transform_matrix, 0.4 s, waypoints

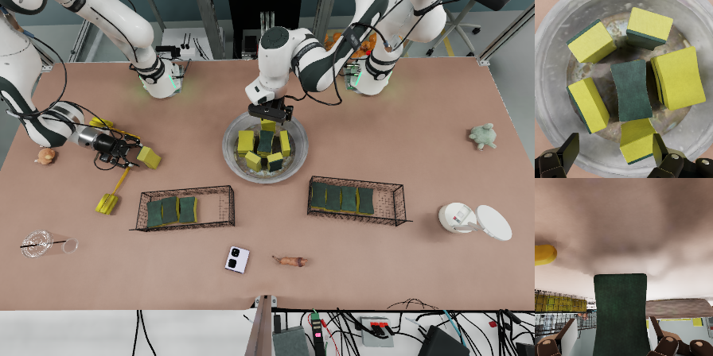R 418 -528 56, 25 88 -41, -96 28 1, 77. L 322 37 185, -1 -1 -100, -29 -96 1, 78. Camera 829 25 931, -34 -1 -94, 0 100 -1
right matrix: -0.122 -0.960 0.250 0.418 -0.393 0.278 0.876 -0.528 -0.911 0.009 -0.412 0.056; gripper: 0.077
left matrix: 0.958 -0.287 -0.007 0.322 -0.287 -0.958 -0.010 0.037 -0.004 0.012 -1.000 0.185; gripper: 0.078

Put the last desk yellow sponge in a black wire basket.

right matrix: -0.125 -0.958 0.257 0.414 -0.405 0.286 0.868 -0.518 -0.906 0.005 -0.424 0.051; gripper: 0.035
left matrix: 0.990 -0.139 0.001 0.349 -0.139 -0.990 0.004 0.003 0.000 -0.004 -1.000 0.121; gripper: 0.077
